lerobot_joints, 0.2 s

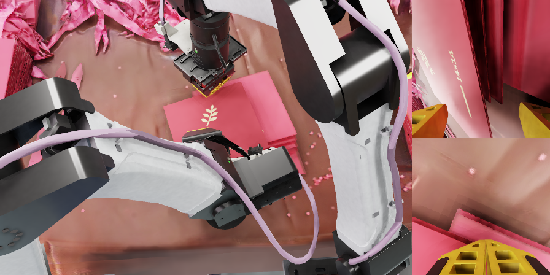R joints 29 120 89 -60 0 -10, 338 -41 44, -2 -1 -100, 62 -78 0, 0. L joints -71 103 48 -27 -44 14, 204 -17 32, 70 12 -71, -70 -9 -70, 60. Camera -126 -6 724, 47 -3 -88, -7 -100 -1
{"right_j1.pos": 29.3, "right_j2.pos": 119.9, "right_j3.pos": 88.8, "right_j4.pos": -60.1, "right_j5.pos": -0.2, "right_j6.pos": -9.5, "right_grip.pos": 0, "left_j1.pos": -71.2, "left_j2.pos": 102.9, "left_j3.pos": 48.4, "left_j4.pos": -26.7, "left_j5.pos": -44.3, "left_j6.pos": 14.1, "left_grip.pos": 64}

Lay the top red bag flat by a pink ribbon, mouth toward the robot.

{"right_j1.pos": 29.0, "right_j2.pos": 119.7, "right_j3.pos": 89.0, "right_j4.pos": -60.2, "right_j5.pos": -0.1, "right_j6.pos": -9.5, "right_grip.pos": 0, "left_j1.pos": -71.2, "left_j2.pos": 102.8, "left_j3.pos": 48.3, "left_j4.pos": -26.6, "left_j5.pos": -44.3, "left_j6.pos": 14.1, "left_grip.pos": 64}
